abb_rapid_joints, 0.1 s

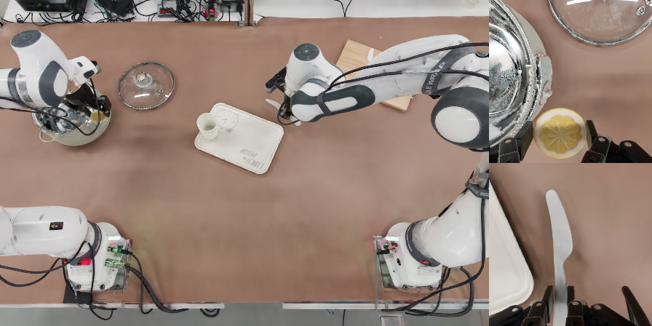R joints 20 29 18 -115 -15 142 4, 475 -153 55, 0 -1 -100, 71 -70 0, 17. L joints 2 -10 -2 -149 -1 140 2, 422 531 161, 0 -1 -100, -1 -100 1, 59. Camera -87 11 1048, 35 1 -94, 0 -100 -1
T_ROB_R: MoveAbsJ [20.3,28.8,17.7,-114.5,-15.3,142.2,3.6], vmax, fine, tool0;
T_ROB_R: g_MoveTo 17.4;
T_ROB_L: MoveAbsJ [1.8,-10.0,-2.0,-149.0,-1.4,139.8,1.8], vmax, fine, tool0;
T_ROB_L: g_MoveTo 59.1;

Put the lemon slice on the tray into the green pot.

T_ROB_R: MoveAbsJ [24.9,25.4,16.9,-118.1,-13.5,143.0,18.2], vmax, fine, tool0;
T_ROB_R: g_MoveTo 0.0;
T_ROB_L: MoveAbsJ [4.8,-7.8,0.9,-145.2,-0.1,138.4,3.1], vmax, fine, tool0;
T_ROB_L: g_MoveTo 18.6;
